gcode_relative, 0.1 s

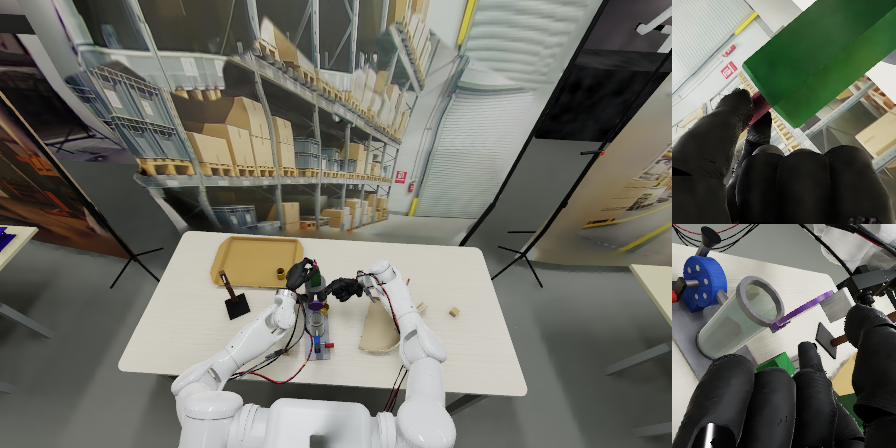R 477 14 194, -29 94 18, -15 -23 96, 34, tips 9 -114 205, 13 -159 198, -3 -123 128, 10 -123 116, 29 -121 107. L 579 64 241, 48 -88 0, 88 48 -2, 11, tips 7 136 215, 0 151 199, -14 122 126, 0 125 114, 14 123 106. Camera -74 -20 1255, 66 1 -75, 5 -100 3

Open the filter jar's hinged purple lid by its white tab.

T1 G91 G1 X0.0 Y0.0 Z0.0 A0.0 B0.0 C0.0 S36.2
T2 G91 G1 X0.0 Y0.0 Z0.4 A0.0 B0.0 C0.0 S4.2
